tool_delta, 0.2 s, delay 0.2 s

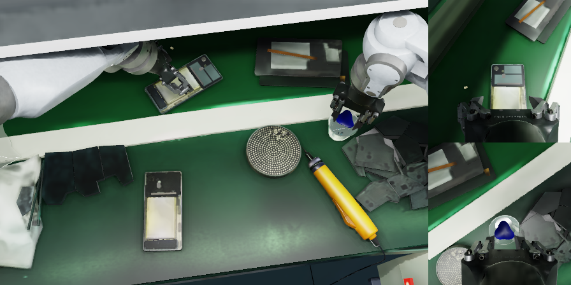R 264 928 402, 0 100 0, 89 0 -45, 37. L -72 970 534, 36 90 25, 55 1 -83, 87. Camera 1002, 0 93 36, 100 0 0

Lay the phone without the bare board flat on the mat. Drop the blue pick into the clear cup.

R500500500500500500495 L500501501499501499501
